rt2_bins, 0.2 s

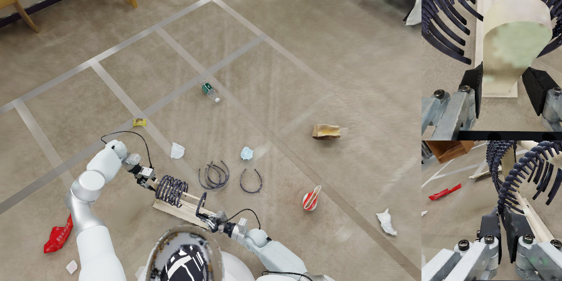R 317 13 210, 38 90 -22, 81 -44 -38, 7. L 456 232 164, -33 -56 -76, -93 34 16, 38. Camera 57 -30 1510, 45 0 -89, 3 -100 2

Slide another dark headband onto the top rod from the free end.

0 137 148 124 118 122 129 255 128 128 128 128 128 128 255
